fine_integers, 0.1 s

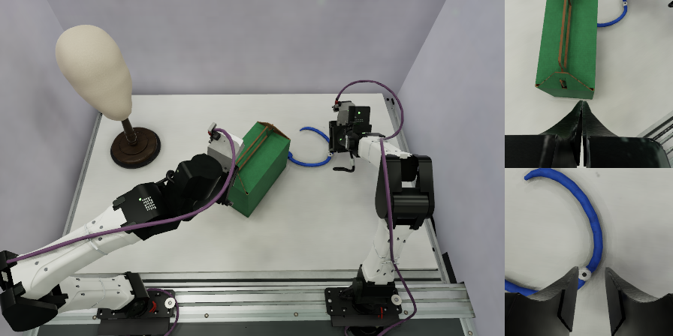R 497 -295 58, 69 11 -72, 14 -99 -2, 30. L 227 42 297, 75 -47 -46, -53 -85 -1, 0. Camera -154 3 952, 53 -1 -85, -1 -100 1
49665,-29489,5756,-28444,-1836,-11515,2971,22695,4217,29734,23676,-6898,14461,0

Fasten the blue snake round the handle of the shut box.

50137,-29729,6067,-28465,-1820,-11757,3000,22695,4219,29735,23674,-6886,14460,0
